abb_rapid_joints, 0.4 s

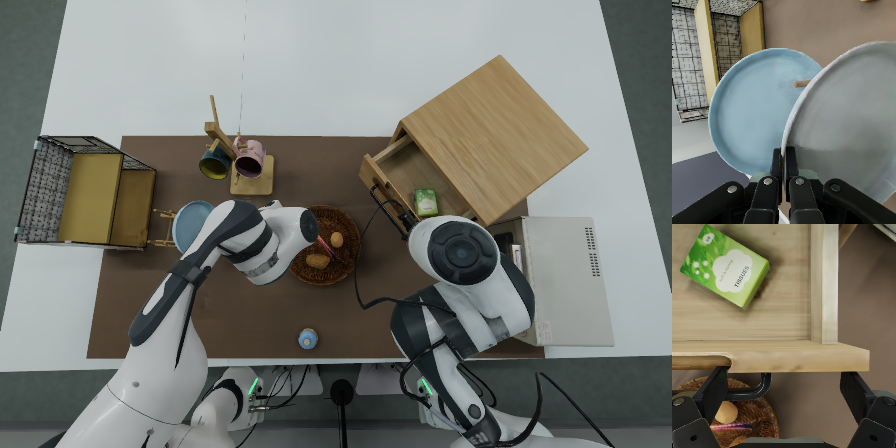R joints 14 -2 11 -106 -14 104 84, 526 -200 284, 15 -22 -97, -82 -57 0, 87. L joints -15 15 -15 -105 53 88 -37, 565 344 195, 7 82 -57, -5 -57 -82, 5. Camera 465 13 868, 16 -1 -99, -1 -100 1
T_ROB_R: MoveAbsJ [13.7,-2.0,10.6,-105.6,-14.3,104.3,84.5], vmax, fine, tool0;
T_ROB_R: g_MoveTo 87.2;
T_ROB_L: MoveAbsJ [-15.2,14.9,-15.5,-104.7,53.2,87.9,-36.7], vmax, fine, tool0;
T_ROB_L: g_MoveTo 5.2;

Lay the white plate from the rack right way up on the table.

T_ROB_L: MoveAbsJ [-15.5,12.4,-15.8,-99.8,52.1,83.1,-31.0], vmax, fine, tool0;
T_ROB_L: g_MoveTo 0.0;
